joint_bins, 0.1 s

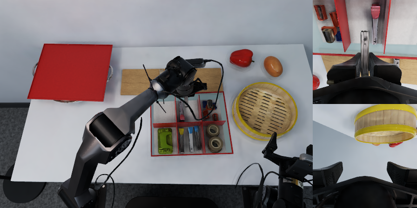R joints -24 1 1 9 20 -9, 169 -360 155, 89 -35 -29, 37 93 -1, 98. L joints -44 125 -113 0 69 -45, 359 -46 109, 14 -12 -98, -1 99 -12, 12. Camera 10 15 854, 38 6 -92, 2 -100 -5

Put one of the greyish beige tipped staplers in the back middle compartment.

128 128 128 128 128 128 253 124 129 129 129 125 123 0
